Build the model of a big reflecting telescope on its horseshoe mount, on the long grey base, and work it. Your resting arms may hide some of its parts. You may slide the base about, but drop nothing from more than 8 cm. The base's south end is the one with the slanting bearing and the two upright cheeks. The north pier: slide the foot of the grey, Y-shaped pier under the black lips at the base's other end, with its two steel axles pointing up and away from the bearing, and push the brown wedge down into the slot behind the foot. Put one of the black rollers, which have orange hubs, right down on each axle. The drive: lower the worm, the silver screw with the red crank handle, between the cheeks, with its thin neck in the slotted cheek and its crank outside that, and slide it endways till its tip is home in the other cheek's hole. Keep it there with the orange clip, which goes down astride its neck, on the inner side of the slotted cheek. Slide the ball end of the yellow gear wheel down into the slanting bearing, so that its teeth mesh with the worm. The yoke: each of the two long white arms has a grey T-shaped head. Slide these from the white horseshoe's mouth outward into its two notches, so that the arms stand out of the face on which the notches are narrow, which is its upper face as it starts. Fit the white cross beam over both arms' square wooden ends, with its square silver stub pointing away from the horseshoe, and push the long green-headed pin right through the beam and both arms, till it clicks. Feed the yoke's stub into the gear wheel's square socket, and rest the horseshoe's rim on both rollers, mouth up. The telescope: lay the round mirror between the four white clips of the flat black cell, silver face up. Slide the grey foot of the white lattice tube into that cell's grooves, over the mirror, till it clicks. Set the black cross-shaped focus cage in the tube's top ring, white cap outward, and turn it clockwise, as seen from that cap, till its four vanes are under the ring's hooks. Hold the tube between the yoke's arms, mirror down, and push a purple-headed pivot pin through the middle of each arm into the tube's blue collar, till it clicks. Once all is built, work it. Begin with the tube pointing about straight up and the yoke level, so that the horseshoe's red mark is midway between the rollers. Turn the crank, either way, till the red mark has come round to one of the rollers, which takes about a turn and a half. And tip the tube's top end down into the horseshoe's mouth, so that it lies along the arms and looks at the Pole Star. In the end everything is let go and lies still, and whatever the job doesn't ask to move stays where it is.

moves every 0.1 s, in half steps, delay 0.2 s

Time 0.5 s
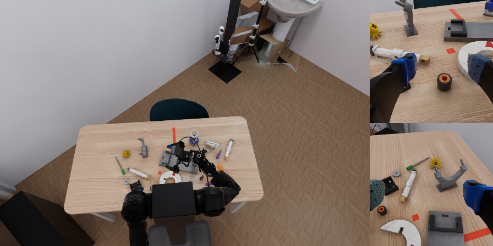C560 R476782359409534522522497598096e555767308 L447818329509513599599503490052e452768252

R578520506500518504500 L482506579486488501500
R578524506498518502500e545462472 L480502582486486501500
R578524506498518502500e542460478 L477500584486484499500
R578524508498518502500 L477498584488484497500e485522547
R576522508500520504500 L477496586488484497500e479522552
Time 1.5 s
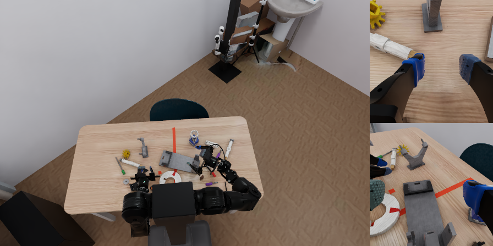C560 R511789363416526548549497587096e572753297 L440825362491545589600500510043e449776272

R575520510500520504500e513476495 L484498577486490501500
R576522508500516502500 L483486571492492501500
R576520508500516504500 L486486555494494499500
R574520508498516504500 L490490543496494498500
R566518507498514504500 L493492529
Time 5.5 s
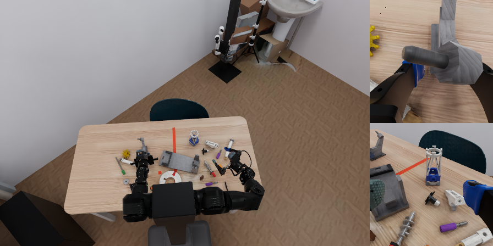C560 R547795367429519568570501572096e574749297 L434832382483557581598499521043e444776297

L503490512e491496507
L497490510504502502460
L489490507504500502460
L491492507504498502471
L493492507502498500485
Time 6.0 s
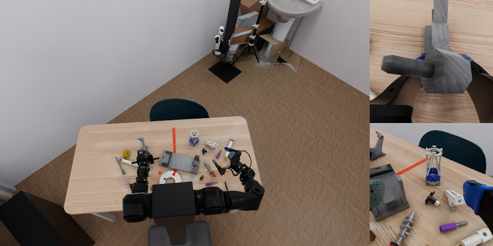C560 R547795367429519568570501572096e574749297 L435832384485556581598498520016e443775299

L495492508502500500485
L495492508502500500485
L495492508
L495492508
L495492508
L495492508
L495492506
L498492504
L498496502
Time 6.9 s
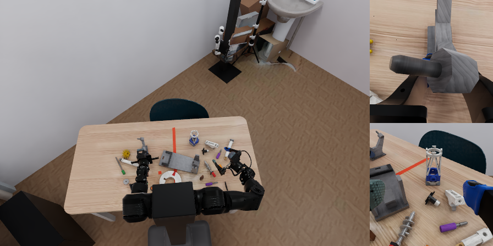C560 R547796367429519568570501572096e574749297 L435832384485556581598498520016e443775299

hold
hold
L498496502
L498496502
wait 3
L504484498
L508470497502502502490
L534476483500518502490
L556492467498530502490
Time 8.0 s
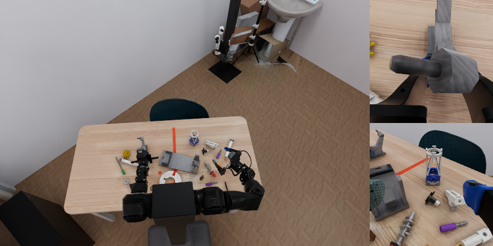C560 R547795367429519568570501572096e574749297 L435828385485555582598498519016e442775297

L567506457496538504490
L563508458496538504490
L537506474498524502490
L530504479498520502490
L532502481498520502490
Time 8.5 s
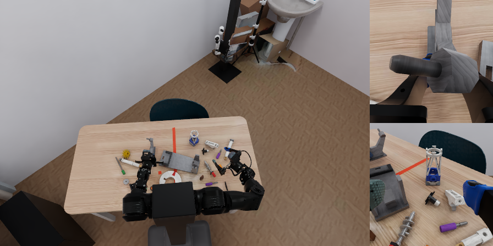C560 R547796367429519568570501572096e574749297 L448827378506556583600498494016e440776290

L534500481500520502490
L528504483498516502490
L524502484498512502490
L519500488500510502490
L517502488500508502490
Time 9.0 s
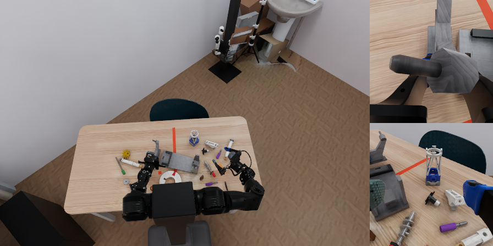C560 R547796367429519568570501572096e574749297 L454826376516556581598499481016e438776288

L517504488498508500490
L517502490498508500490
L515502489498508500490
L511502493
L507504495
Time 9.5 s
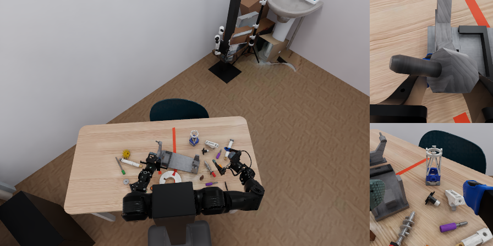C560 R547796367429519568570501572096e574749297 L457826374521556580597499475016e438776287

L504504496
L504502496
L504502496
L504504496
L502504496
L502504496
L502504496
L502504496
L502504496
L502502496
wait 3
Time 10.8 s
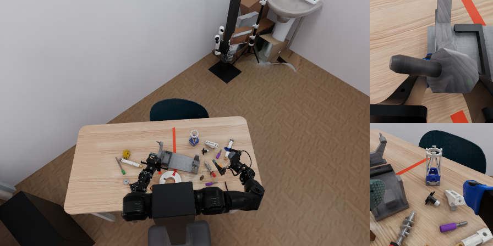C560 R547796367429519568570501572096e574749297 L458826373522557580597499474016e438776286

hold
L504508502
L506516503
L506516501
L510504503
L512502503
L512500503
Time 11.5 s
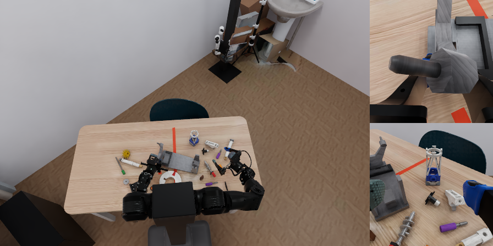C560 R547796367429519568570501572096e574749297 L458829372522557579596500474016e438776287

L512500501
L514500499
L516500498
L514502497
L510500499
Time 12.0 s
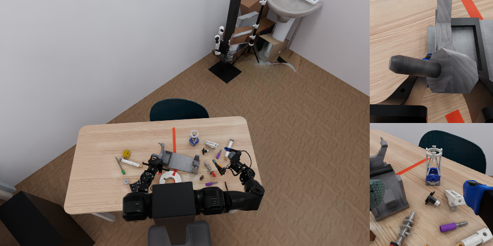C560 R547796367429519568570501572096e574749297 L460829372522557579596500473016e439776287

L506500501
L506500501
L504500500
L504500498
L504500500
L504500500
L504500500
L504500500
L504500500
L504500500
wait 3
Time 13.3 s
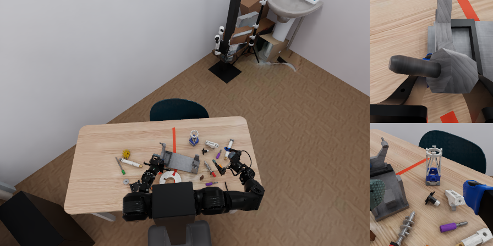C560 R547796367429519568570501572096e574749297 L462829372522557579596500473016e440776287

hold
L500500500502498500514
L498500500502498500506
hold
L498504496
L498504498
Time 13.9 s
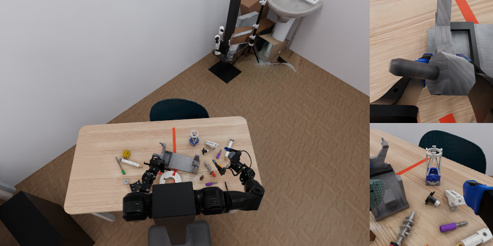C560 R547796367429519568570501572096e574749297 L462828373522555580597500474023e440776287

L498504498
hold
L509502495
L519502492
L527504489498500498500
L527502491
L521502490
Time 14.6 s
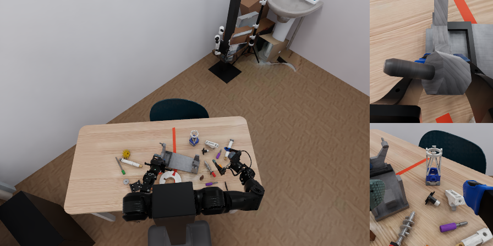C560 R547796367429519568570501572096e574749297 L464828372521555581597500475022e441777286

L519502492
L523504490496504498500
L529504489496504496500
L533504487496504496500
L538504486496506496500
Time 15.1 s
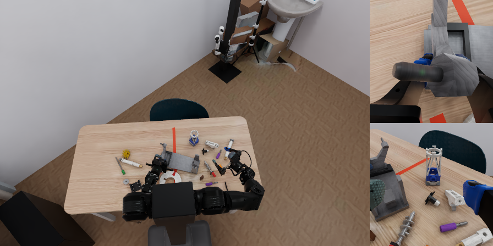C560 R547796367429519568570501572096e574749297 L465828372517555582598501478022e442777286

L536504486497508494500
L535504488497510494500e496500500
L533504487497510494500e496500502
L529504489497512494500
L517502492496508496500
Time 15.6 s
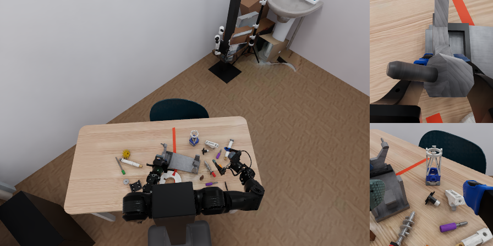C560 R547796367429519568570501572096e574749297 L467828371518555582598501478022e443777286

L517502492496506496500
L519502492496506498500
L519502492496506498500
L519502492498506496500
L517502494498506496500
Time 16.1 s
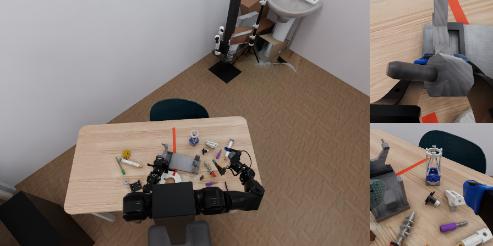C560 R547796367429519568570501572096e574749297 L467828371518556581598501478022e442777286

L517504492498506496500
L517504492498506496500
L517502492498506496500
L519504492496506498500
L519504492496506498500
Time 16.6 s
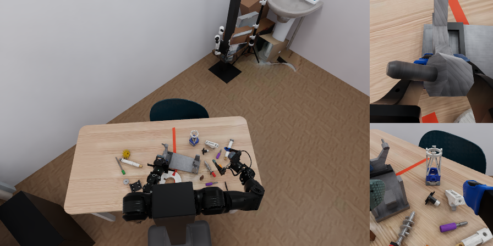C560 R547796367429519568570501572096e574749297 L467828371518555581598501478022e442777286

L508502497496510498508
L498500500496514498508
L498502504496520498505
L497502508498522500500
L501500510500520502500
L505498511500518502500
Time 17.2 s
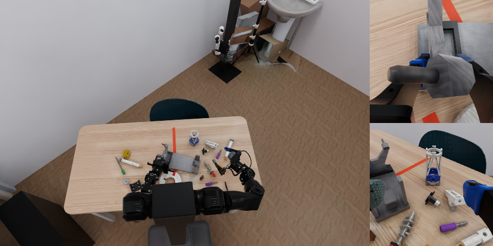C560 R547796367429519568570501572096e574749297 L468828371529557577594498467030e440776287

L512498505500510500500
L514498501
L519500496
L523500494
L527500493
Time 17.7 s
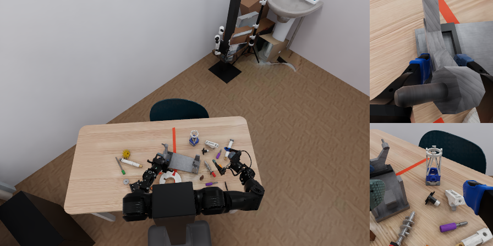C560 R547796367429519568570501572096e574749297 L468828373532557576592499462030e439776290

L533500491498506498500
L531500491498508498500
L529500491498508496500
L529498491499508494500
L529500489499508494500
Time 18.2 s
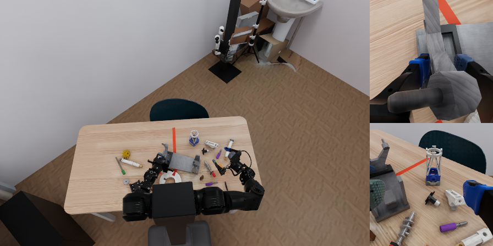C560 R547796367429519568570501572096e574749297 L468828373529557577593502463031e439776290

L529500489499508494500
L529500491499508494500
L529500491498508496500
L529500489498508496500
L527500489499508494500
L529498489497508494500
L529498489499508494500
L529500491499508494500
L527500491499508494500
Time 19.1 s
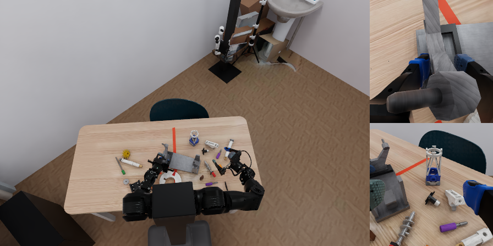C560 R547796367429519568570501572096e574749297 L469828373529557577593502463031e439776290

L527500491499508494500
L527500491499508494500
L519498494497508492500
L510498497495508487500
L502498498496506483500
L496498500495504485500
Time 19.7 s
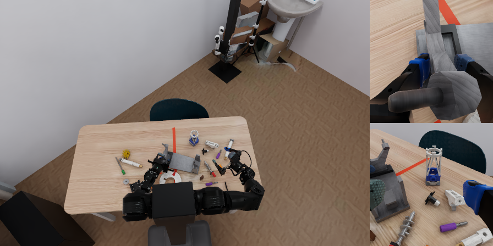C560 R547796367429519568570501572096e574749297 L469828373531557576593499463031e439776290

L494498501495502485500
L494500503495500485500
L496502504494496483500
L498502504492496483500
L502506500493496489500
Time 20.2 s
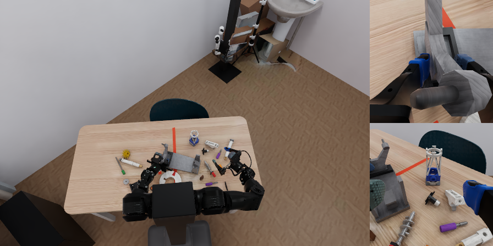C560 R547796367429519568570501572096e574749297 L469827374540553574591485462031e439776291

L506508497495498493500
L513508493
L515508491
L517508490
L521508490
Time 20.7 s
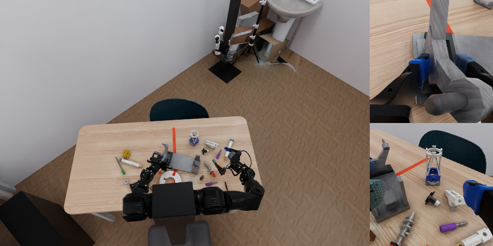C560 R547796367429519568570501572096e574749297 L469827375541552575591478465031e440776292

L526510487
L526508487
L513508487
L507510489
L507512489
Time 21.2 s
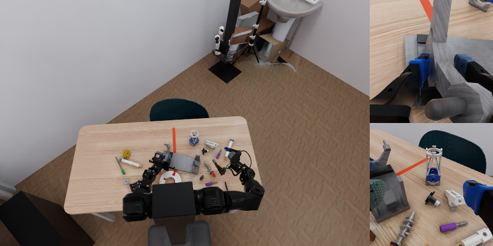C560 R547796367429519568570501572096e574749297 L472826375541551576591478465031e441776291

L507510489
L507510489
L507510489
L507510489
L507510489
L507510489
L507508489
L507508491
L507508491
L507508491
L507508491
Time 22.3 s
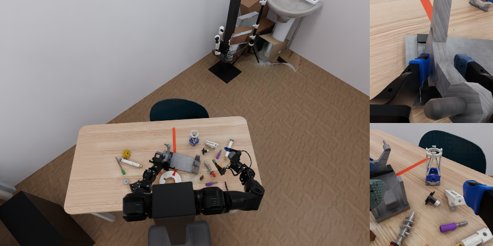C560 R547796367429519568570501572096e574749297 L472826374541551576591478466031e441776291

L507508491
L507508491
L505508490
L505506492
L505508492
L505508492
L505506492
L497500494498502500521
L486494495500500500521
L474486481501494510512
L467478470504490517500
L465468466508488521500
L463466464508486523500
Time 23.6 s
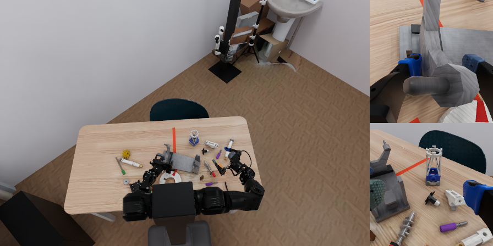C560 R547796367429519568570501572096e574749297 L472826369539555573592481465051e439776287

L471476469500500520500
L481490472492514517500
L478492484490520519512
L479490492490522521512
L480490498488524521507
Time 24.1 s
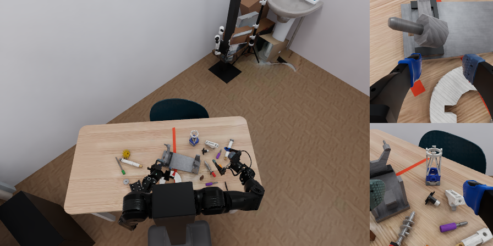C560 R547796367429519568570501572096e574749297 L470825357534567565591493459056e435774279

L481486504490524519500
L481484508492522519500
L483486506490522519500
L485486507490524517500
L487484509492522517500
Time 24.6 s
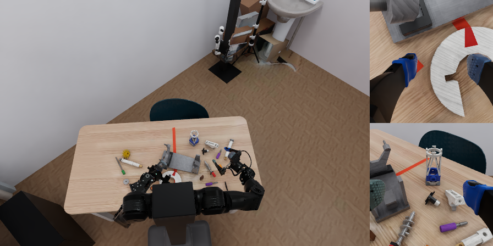C560 R547796367429519568570501572096e574749297 L469828349534584541579498438062e430773282

L486482519499512510500
L490482519501508506500
L488486515499508508500
L491488511497510508500
L492486517502506504500
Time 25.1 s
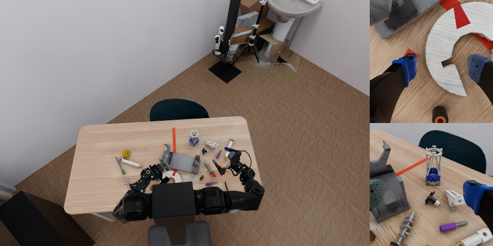C560 R547796367429519568570501572096e574749297 L468828345531592526568498426062e428772287

L492486517502504504500
L491490511501506506500
L493488513502504502500
L494488519
L493486525508496499500
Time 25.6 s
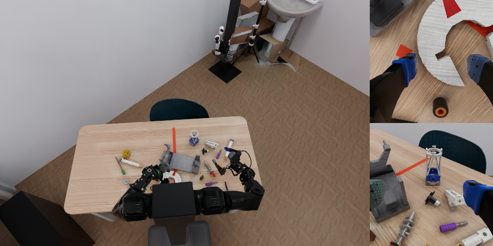C560 R547796367429519568570501572096e574749297 L468829343528594518560497420062e428772289

L493486525508494499500
L494486523508494499500
L494488523508496499500
L494488523508494497500
L494486523508494497500
L494486523508494497500
L491486525506494499500
L491488525506494499500
L493488525508496499500
L495486526508496497500
L493486525508494497500
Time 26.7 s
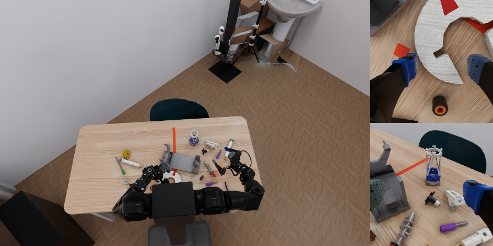C560 R547796367429519568570501572096e574749297 L468829343527595517560497420062e428772289

L497500532509494495500
L502510536511494495500
L502512536509494495500
L506502535509494493500
L501500534508494497500
L501500530508494497500
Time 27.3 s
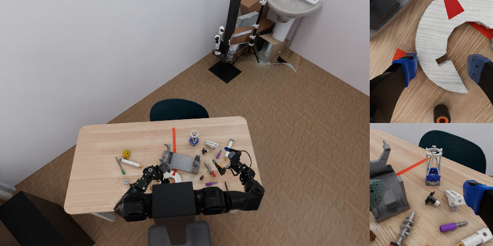C560 R547796367429519568570501572096e574749297 L468833344529594518561496421062e430772290

L503500530508496497500
L501500530508496497500
L501500532510496497500
L501496530508494497500
L499492528508494497500
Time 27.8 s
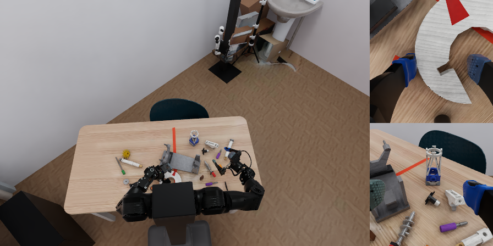C560 R547796367429519568570501572096e574749297 L470837345529594518561496421062e431773292

L496490524506494499500e491494511
L494490523506496499460e489494511
L492490523508496499460
L490488523508494499460
L492488521506494499462
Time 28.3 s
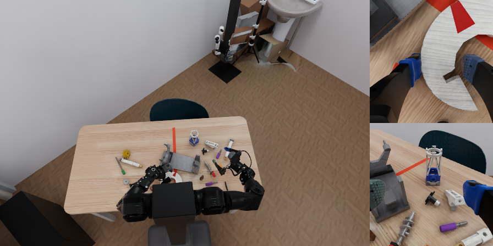C560 R547796367429519568570501572096e574749297 L471837347530594519561497421039e432773293

L490488523506494499462
L490490523506494499462
L490488523506494499490
L492488523508494499490
L492488523508494499490
L490488523508494499490
L490490523506494499490
L490490523506494499490
L492488523508494499490
L492488523508494499490
L492488523506494499490
L490490523506494499490
L490490523506494499490
L492488523506494499490
L492488523508494499490
R484508500490502495500 L490474521508494499490
R468516503483504490500 L488458521506492499490
R452518501482508484460 L475448509508480497490
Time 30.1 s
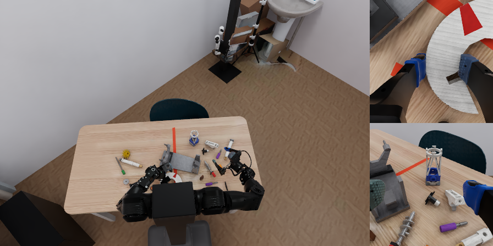C560 R546796367431521569571502571096e574749297 L470836346528594519561497421039e431772292

R453518505482516476460 L464446502511466495490
R455512503485518474469 L449450491508460497490
R460508502487520474489 L443452488504458498490
R468506501487522474500 L436454497504458500490
R468504501486522476500 L433458507504458502490
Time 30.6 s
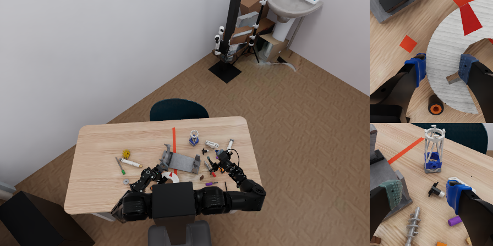C560 R536801369448544573580496559052e575747296 L463826342524594526578498437039e426771285

R472502503484524480500 L430468517504458504490
R471502505484526482500 L431474525506458503490
R467500507481526486500 L430484531508458503490
R465502506481524490500 L432488535508458503490
R467500511480524496500 L433494541508458503490
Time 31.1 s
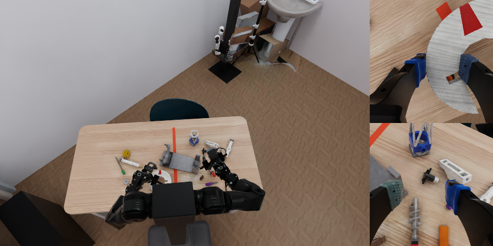C560 R532804369478565573591486540052e573749297 L449822342512595529594499465039e423768279

R467502511478526500500 L433498545510456503490
R469502513478528504500 L438500554510456501490
R467500513479526506500 L443496565512458499490
R473500511479524508500 L448492575512460499490
R477502510481522508500 L456488578512466499490
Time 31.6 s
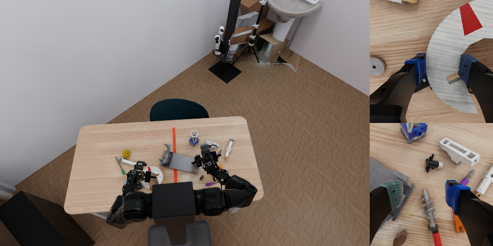C560 R526806370496579561598490519052e567757303 L436826346500596528600501497039e424769280

R483502510487518507500e467532511 L464484573512474501490
R483502506487516505500e465534504 L469478567512480501490
R486506501485516507500 L474478562510484499490
R484508498485514509500 L476478556510486499490
R490502503491512505500 L479476550510488501490
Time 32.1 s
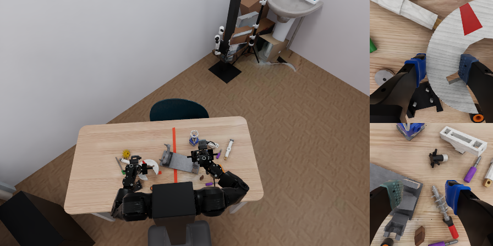C560 R523807370502587549600496505052e560763308 L430828356495596527599501514039e427771288

R493500505496508504500e476522496 L482476540512490501490
R492502501487514505500e466526501 L487478533512494501490
R486510495477526510500 L485480527510494501490
R481510494477528510500 L485480527510494501490
R482502500481528510500 L487480527512494501490
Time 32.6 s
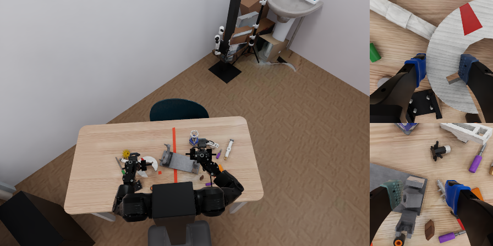C560 R522808369504593537600499491052e553768309 L429828359495596527598500517039e428771292

R482502496483522508500 L487480527512494501490
R484502494487518507500 L487480525510494501490
R488502495494510503500e470514497 L485480525510494501490
R492502497 L485480525512494501490
R496504496 L485480525512494501490
